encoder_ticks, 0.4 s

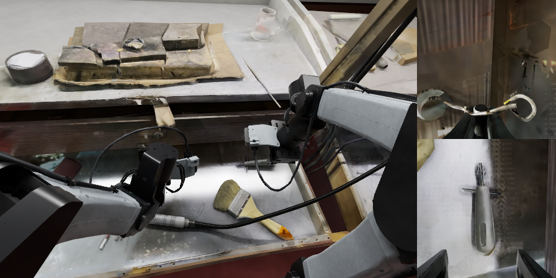R joints -15 98 63 -46 -9 -95, 325 -288 103, 18 11 -98, 97 -16 16, 55. L joints -40 110 40 36 -28 69, 382 9 90, 86 -12 -49, -49 0 -87, 11. Camera 46 -5 615, 55 -20 -81, -21 -97 10
1879,3168,2764,1527,1947,962,55,1590,3297,2499,2462,1729,2830,11

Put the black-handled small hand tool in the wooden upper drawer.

1848,3205,2730,1602,1920,921,56,1603,3298,2509,2460,1746,2855,0
